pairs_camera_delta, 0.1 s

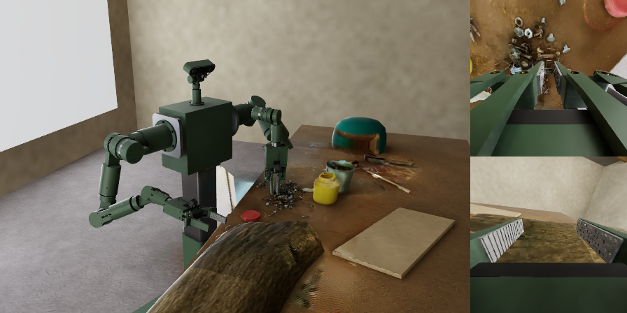R -59 232 1436, 80 27 -54, -58 14 -80, 85. L 175 153 1879, 0 94 34, -99 5 -13, 17. Base. Camera 841, 0 -94 -34

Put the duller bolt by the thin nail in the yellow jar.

L: position x=+2 y=-3 z=-1 rotation rx=+0.0 ry=+0.1 rz=+0.0 grip=-17 | base forward=+0 left=+0 turn_left=+0.0
